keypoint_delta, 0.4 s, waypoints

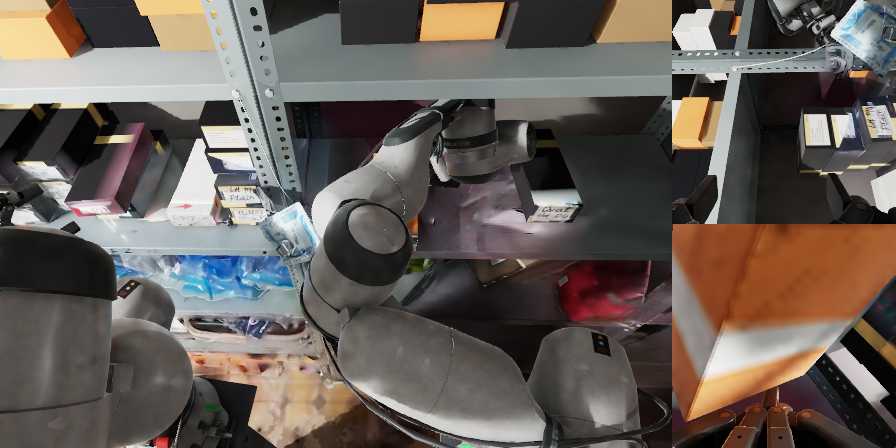R 109 723 756, -67 53 52, -74 -55 -39, 0. L -440 456 378, 69 0 72, 0 100 0, 89. Camera 796, -4 81 59, 100 5 0

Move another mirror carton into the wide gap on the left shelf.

R498505471497500496503504500 L500500499500505500500496500
